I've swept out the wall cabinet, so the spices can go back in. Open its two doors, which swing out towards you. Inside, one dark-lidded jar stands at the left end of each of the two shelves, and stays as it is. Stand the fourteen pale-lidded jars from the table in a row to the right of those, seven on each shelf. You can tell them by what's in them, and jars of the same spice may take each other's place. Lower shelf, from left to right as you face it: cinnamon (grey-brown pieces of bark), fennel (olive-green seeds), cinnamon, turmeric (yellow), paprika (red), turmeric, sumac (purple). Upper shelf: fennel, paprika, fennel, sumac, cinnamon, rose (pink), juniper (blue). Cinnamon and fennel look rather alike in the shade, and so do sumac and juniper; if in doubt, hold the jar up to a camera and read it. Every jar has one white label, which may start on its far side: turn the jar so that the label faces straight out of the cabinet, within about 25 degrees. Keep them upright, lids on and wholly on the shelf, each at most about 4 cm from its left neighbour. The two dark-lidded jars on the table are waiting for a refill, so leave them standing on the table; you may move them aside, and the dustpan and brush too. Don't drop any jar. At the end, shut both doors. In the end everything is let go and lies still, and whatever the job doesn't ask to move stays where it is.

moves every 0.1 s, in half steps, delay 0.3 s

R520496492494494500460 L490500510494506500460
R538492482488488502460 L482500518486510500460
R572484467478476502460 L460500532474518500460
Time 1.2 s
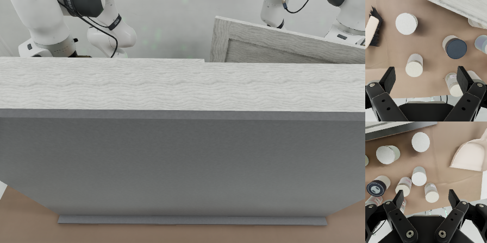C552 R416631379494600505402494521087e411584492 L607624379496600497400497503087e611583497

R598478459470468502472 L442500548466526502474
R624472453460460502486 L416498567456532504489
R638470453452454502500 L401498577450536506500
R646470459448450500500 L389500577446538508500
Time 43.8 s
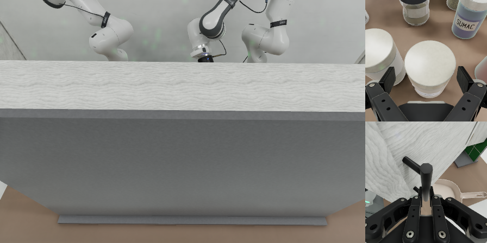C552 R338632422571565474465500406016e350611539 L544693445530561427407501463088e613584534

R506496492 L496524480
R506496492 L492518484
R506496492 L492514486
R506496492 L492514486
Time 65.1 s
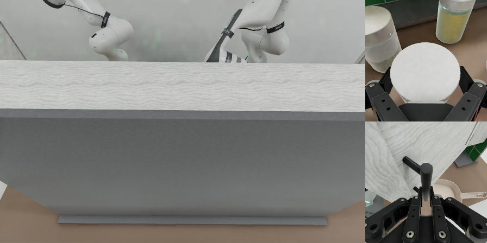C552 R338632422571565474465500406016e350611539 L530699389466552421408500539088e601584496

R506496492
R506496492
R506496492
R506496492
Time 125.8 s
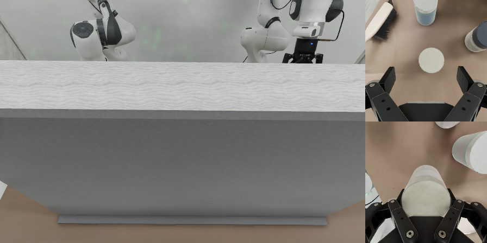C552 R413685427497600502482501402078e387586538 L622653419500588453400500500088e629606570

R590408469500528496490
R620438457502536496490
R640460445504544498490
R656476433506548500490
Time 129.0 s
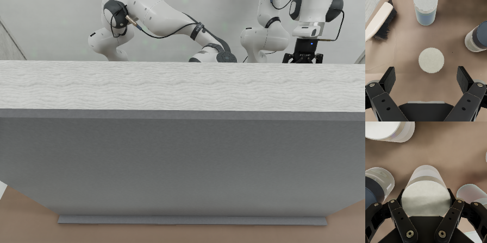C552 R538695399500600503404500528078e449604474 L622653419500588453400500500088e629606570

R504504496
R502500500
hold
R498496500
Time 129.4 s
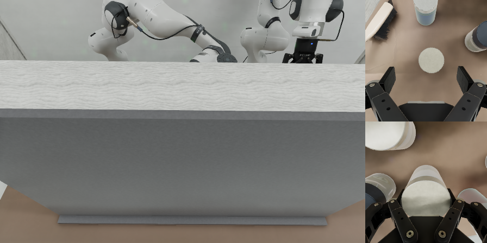C552 R538696396500600500404500528078e450605474 L622653419500588453400500500088e629606570

R496498502
R496498502
R496498502
R496498502
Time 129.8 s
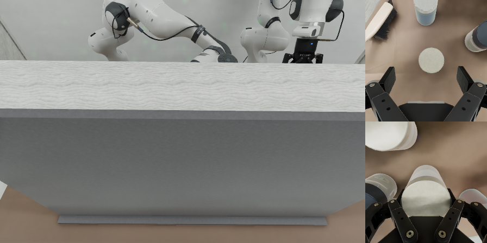C552 R539696395500600500404500528078e450605473 L622653419500588453400500500088e629606570

R496498502
R496498504
R496498504
R496498504
R496498504
R496498504
R496498504
R496498504
R496500504500490500490
R496502502500480500490
R498506504500460500490
R498510504502444500490
R498514504502436500490
R500518504502432498490
R500518502502440498490
R502518502502450498490
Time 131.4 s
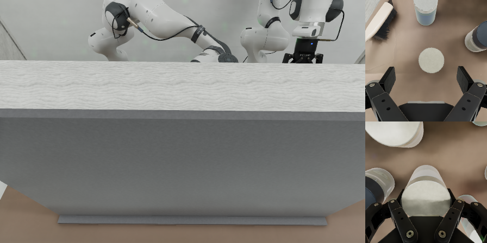C552 R538696395499600499401499511078e450605473 L622653419500588453400500500088e629606570

R504520500502466498490
R506522500502480498490
R508524500502488496490
R508526498502492496490
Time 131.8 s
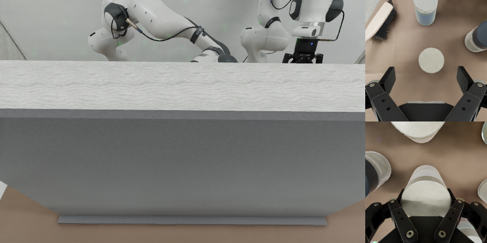C552 R538697396499600500401499483078e449605473 L622653419500588453400500500088e629606570

R508522498502494496490
R510520496500494496490
R512516496500494496490
R512514496500494496490
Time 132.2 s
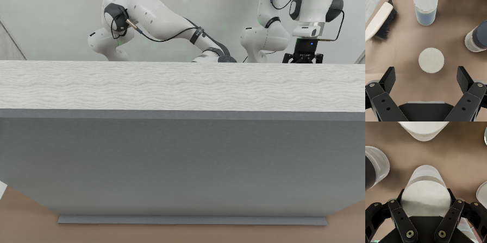C552 R537698396498600500402498479078e449606472 L622653419500588453400500500088e629606570

R512514496500494494490
R512514494500494494490
R508514496500496496490
R504510496
R502506498
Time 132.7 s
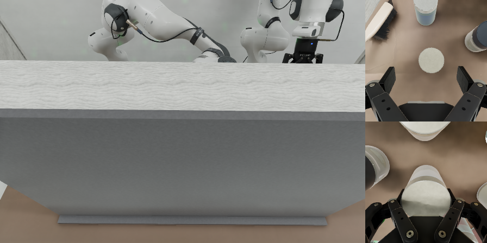C552 R538699396499600500402499478078e449606472 L622653419500588453400500500088e629606570

hold
hold
hold
R502502500500500500514
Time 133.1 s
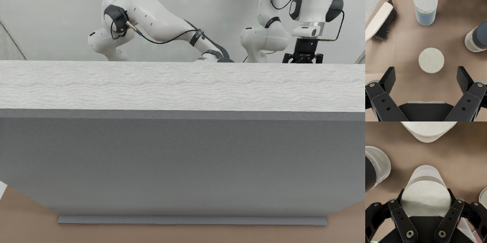C552 R538700396500600500403500477078e449606471 L622653419500588453400500500088e629606570

R502502500500500500510
R500502500500500500510
R500502500500500500508
hold
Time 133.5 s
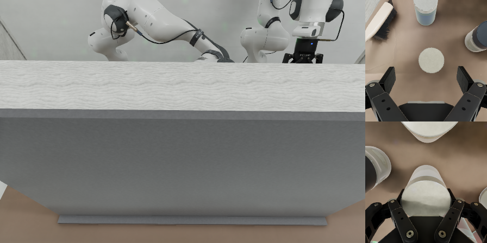C552 R538700396500600500403500477078e449606471 L622653419500588453400500500088e629606570

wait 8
R500484500
R500468500
R500452500
R498436502
R492412506
R486392508
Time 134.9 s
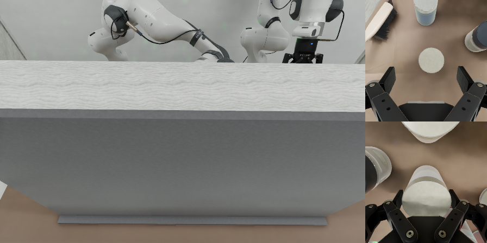C552 R539700395501600500403501477087e449606471 L622653419500588453400500500088e629606570

R464390514500500502500
R442396518498502500500
R400414527494504500500
R362432537492504500500
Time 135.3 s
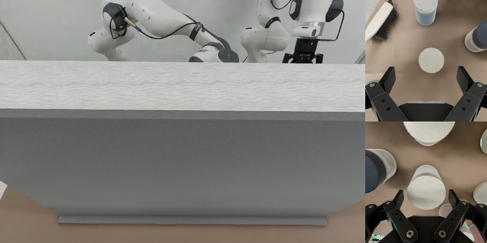C552 R538690394501600498403500477087e447604473 L622653419500588453400500500088e629606570

R330444547488506498500 L484502484504496500500
R314448553486506496500 L468506466506492500500
R306448559484506496500 L438510434512484500500
R304450561484508496500 L413512407516476500500
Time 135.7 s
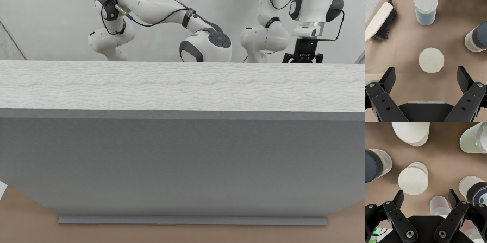C552 R528677394501600494402500478087e440596480 L622653419500588453400500500088e629605569

R306452563484508494500 L391518381518470500500
R310454561484508494500 L377524363518466500500
R314456559484508492500 L367532359516464502500
R318458557484510492500 L363536363512462504500
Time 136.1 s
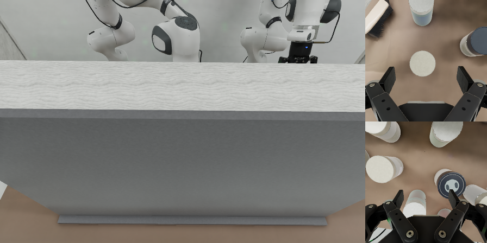C552 R498669398501599485402498481087e422584499 L612654412504591458401500489088e626596557

R320460557482510492500 L359540377506458504500
R320462555482510492500 L359540391500454502500
R320464555480508492500 L359544413492452498500
R320466553480508494500 L362548431488450492500
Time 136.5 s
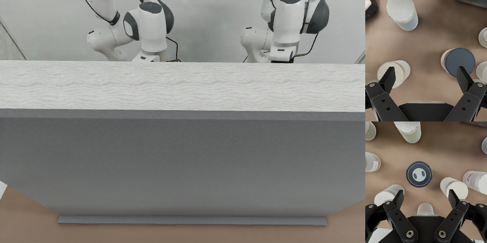C552 R475663403502598478401498485087e410581517 L593658397511593466404501473088e617584535

R322468555480510494500 L368552457482450488500
R324472555480510494500 L372556479478452484500
R326476555480510494500 L378558501472452478500
R328478555480510492500 L382560519470454472500
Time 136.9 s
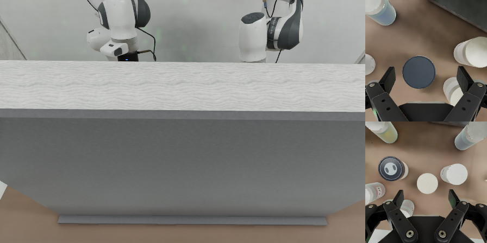C552 R449658408501595470401498489087e400584536 L569665386520592466413500450088e607582514

R334484555480510492500 L388562539468458468500
R338488555480510492500 L390564549468460466500
R364492549484510494500 L402564551470464466500
R390496545486508494500 L412562549474468468500
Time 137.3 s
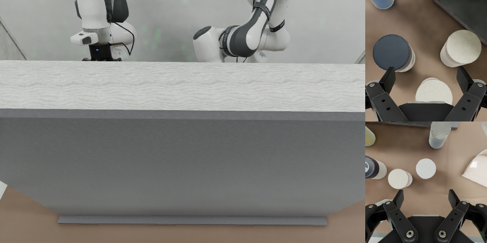C552 R422655413500592462400498495087e394592554 L549674389540583461429501430088e599584500

R436498532490504494500 L430554534482474472500
R470500520492502494500 L446544522486480478500
R494500512494500496500 L468528502492486486500
R500502508 L486514490496492494500
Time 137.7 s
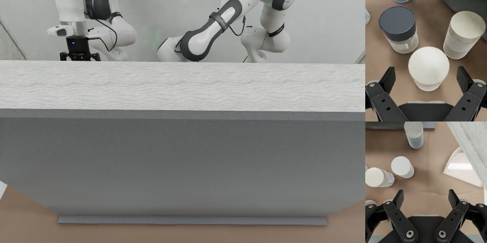C552 R400653419498590456400498500087e394600566 L534682401561567458443500418088e588590486

R500500508 L500500482
R500500510 L508494482
R500498510 L510492486
R500498508 L510494490
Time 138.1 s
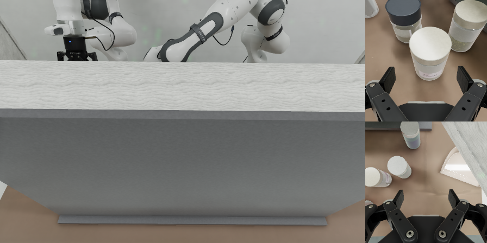C552 R398654419498589454400498501087e394602569 L528688404569561460449500414088e579598478

R500498506 L510498492
R502498504 L508498494
L506500496
hold
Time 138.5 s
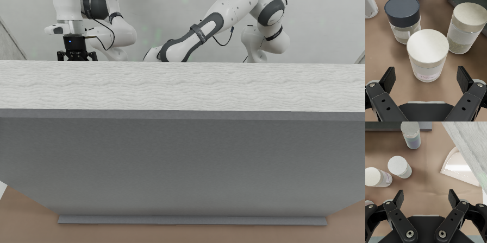C552 R398653420499588453400499501087e394603570 L528687403569561460450500413088e579598477

R502502496
R502500496
hold
hold
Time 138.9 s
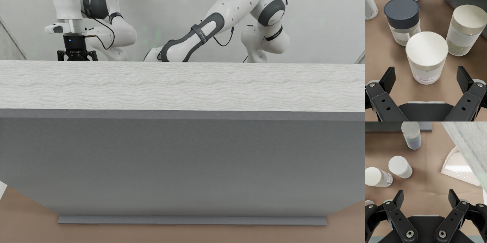C552 R398653421500588452400500501087e393604571 L529687402569560460450499413088e579598477

hold
hold
hold
hold
hold
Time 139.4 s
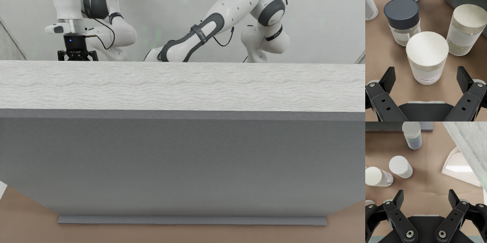C552 R398653421500588453400500500087e393604571 L529687402569560460450500414088e579598477

hold
hold
hold
hold
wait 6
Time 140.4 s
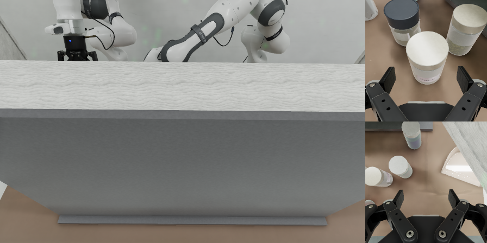C552 R398653421500588453400500500087e393604571 L529687402569560460450500414088e580598477

hold
L514512492
L526522484
L540534476
L548538470
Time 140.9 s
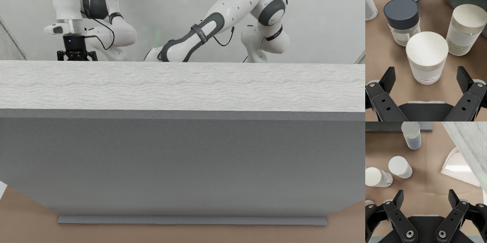C552 R398653420500588453400500500087e393603570 L529687402569560460449500414088e580598477

L548538472
L544534476
L536526480
L530522484
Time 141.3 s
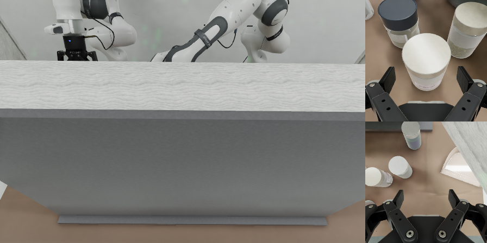C552 R398653420500588453400500500087e393603570 L534692398569561460449501414088e582597476

L526518486
L526518486
L518512490
L510506492
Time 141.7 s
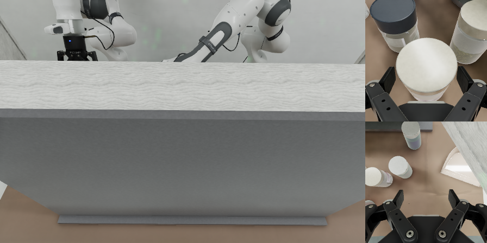C552 R398653420500588453400500500087e393603570 L540697395569561460449502414088e583597475

L504500496
L500498496
hold
hold
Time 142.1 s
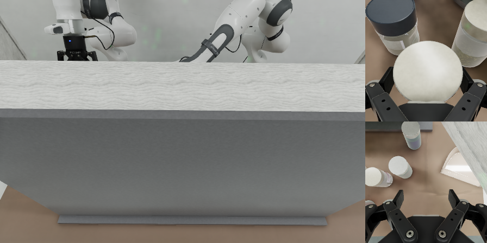C552 R398653420500588453400500501087e393603570 L542699394569561460449502414088e584597474

hold
hold
hold
hold
hold
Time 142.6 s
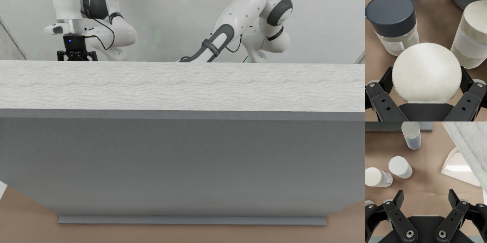C552 R398653420500588453400500501087e393603570 L543699394569561460449501414088e584597475

hold
hold
hold
hold
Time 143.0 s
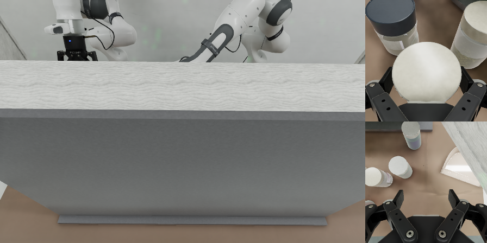C552 R398653420500588453400500501087e393603570 L542699394569560460449500414088e584597475

L500500500500500498460
L500500500500500498460
L500500502500500498460
L500500502502500500460
L500500502502500500460
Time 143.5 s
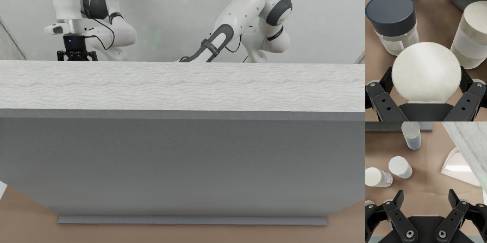C552 R398653420500588453400500501087e393603570 L542699394569560459449500414078e584597475

L500500502502500500460
hold
hold
hold
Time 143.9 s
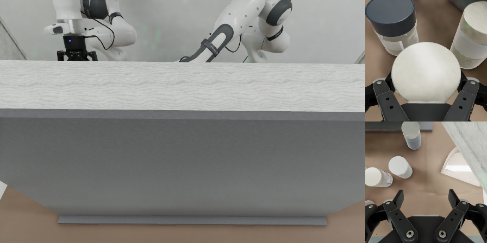C552 R398653420500588453400500501087e393603570 L542699394569560459449500414078e584597475

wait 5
L500470500
L500442500
L494402488500508500490
L490368480500516500490
L484340466500526500490
L482326454500536500490
L478322442500542502490
L476324434498548502490
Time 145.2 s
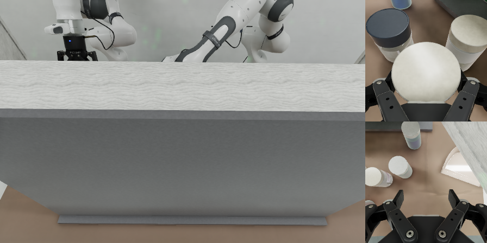C552 R398653420500588453400500501087e393603570 L541688391567560456444501417078e586594479

L477326428498550502490
L477328424496552500490
L477330422496554500490
L477330420496554500490
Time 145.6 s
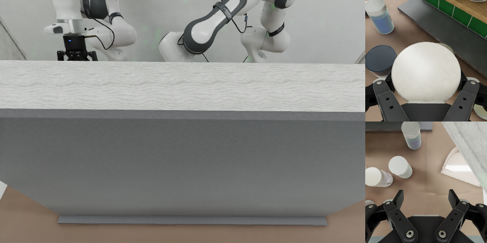C552 R398653420500588453400500501087e393604570 L536660382553561442426501433078e592587490

L477332418498556500490
L479332418500556502490
L479332414500558502490
L479332410498560502490
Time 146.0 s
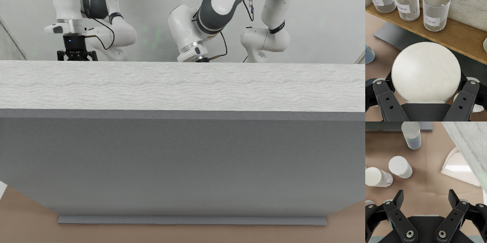C552 R398653420500588453400500501087e393604570 L532636371535560428410501457078e597584498

L481346414496558502490
L481358418496554504490
L486388430498544504490
L484410438498536502490
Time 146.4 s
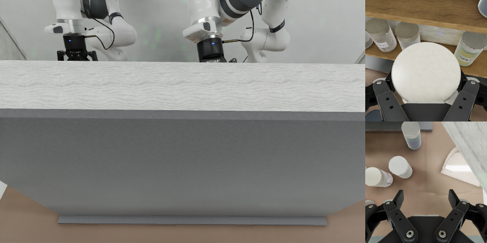C552 R398653420500588453400500501087e393604570 L529615361514561422401502483078e600583500

L482444452498522504490
L480470462498514504490
L482486470498508506490
L484490474498506506490
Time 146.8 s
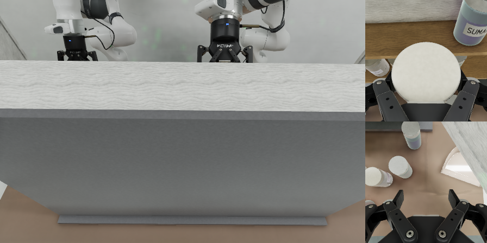C552 R398653421500588453400500501087e393604570 L529597353497561421400502506078e601584498

L486490478498504506490
L488488478498504506490
L492488482
L496492484
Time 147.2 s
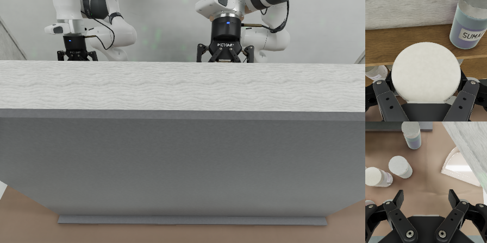C552 R398653421500588453400500501087e393604570 L528597352495561421400502508078e601584496

L500496490
L500498496
hold
L500500504
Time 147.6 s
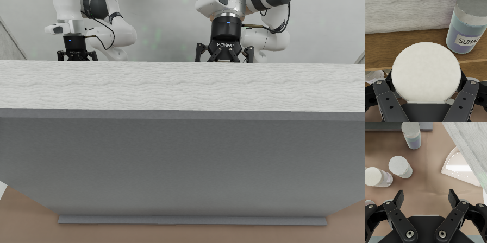C552 R398653421500588453400500501087e393604570 L527596349492560421400500510078e600584494

L500500504
L500502504
L500502484
L502502462
L500504438
L501504420
L499506410
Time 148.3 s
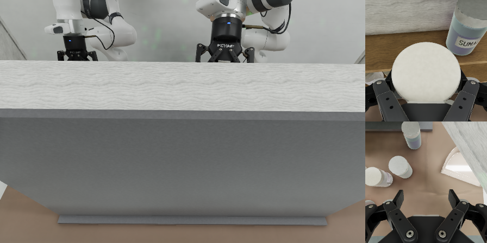C552 R398653421500588453400500501087e393604570 L527596348492560421401500510078e600585492

L499504406
L499502410
L501500416500496494490
L499498424500496494490
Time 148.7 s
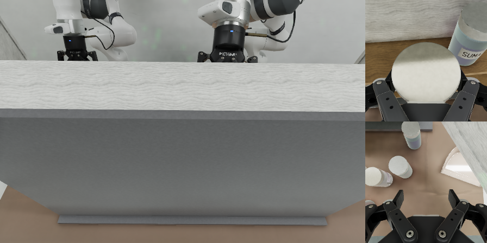C552 R398653421500588453400500501087e393604570 L527596339490560421401498511078e599588485

L496498430498496494490
L496498436498496496490
L496498440498496496490
L498502458498494494490
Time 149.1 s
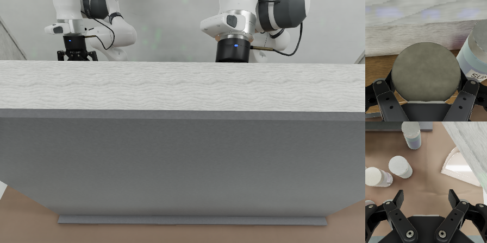C552 R398653421500588453400500501087e393604570 L527597327490561421401498511078e596594474

L500504474498494494490
L500508488498494494490
L502508496500496494490
L504506500500494494490
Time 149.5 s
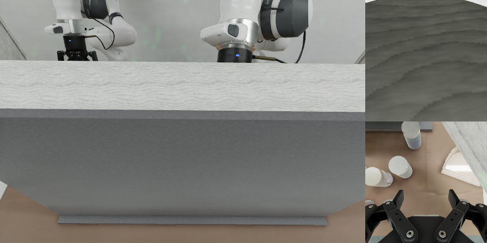C552 R398653421500588453400500501087e393604570 L526598320489561421401498512078e594599466

L506506500500494494490
L506506500500494494490
L506506500500494494490
L506506500500494494490
L506506500500494494490
L504504500500496494490
L504504500
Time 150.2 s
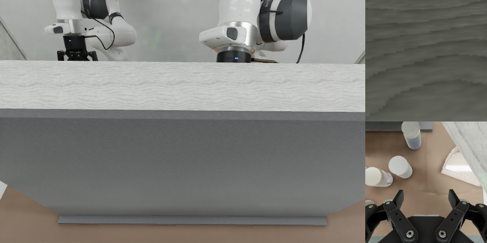C552 R398653421500588453400500501087e393604570 L526598319489560421401498512078e593601465

L502504498
L502504498
L502504496
L502504498
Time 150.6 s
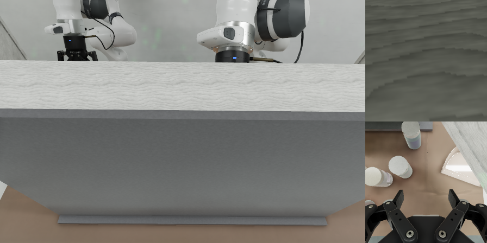C552 R398653421500588453400500501087e393604570 L526598319492561421401501511078e592601465

L500504498
L500504498
L500504498
L500504498500500502514
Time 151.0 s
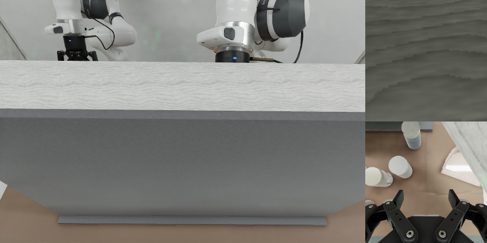C552 R398653421500588453400500501087e393604570 L527598319493561421400501510078e592601465

L500504498500500502510
L498504498500500500510
L498504500500500500507
hold
L496496504
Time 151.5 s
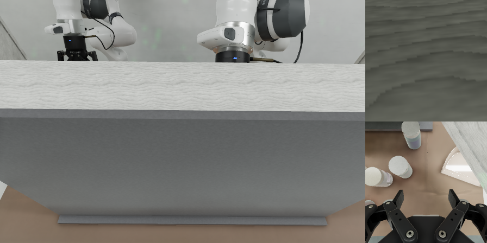C552 R398653421500588453400500501087e393604570 L527599319493561421400501509084e592601465

L496494504
L496494504
L496494504
L498496502
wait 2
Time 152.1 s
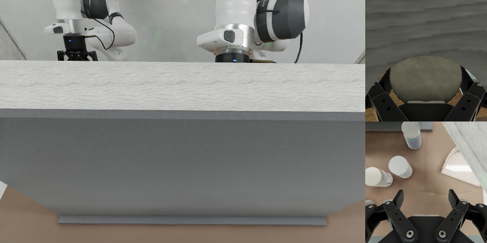C552 R398653421500588453400500501087e393604570 L527599319493561421400501509087e592601464

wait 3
L504494510
L506486518
L508480528
L508476538
L510476548
L510480554
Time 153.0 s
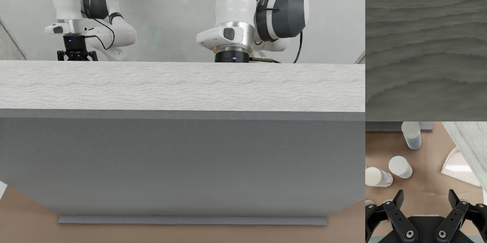C552 R398653421500588453400500501087e393604570 L526598319493560420400500509087e592601465

L513472572
L517464590506500500500
L527472602510500500500
L537486610514502498500
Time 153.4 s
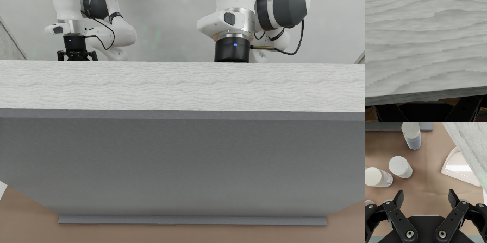C552 R398653421500588453400500501087e393604570 L526592323492558419400500510087e593598469

L559528608522504496500
L575562603528508494500
L597600605536512492500
L611622607538514490500
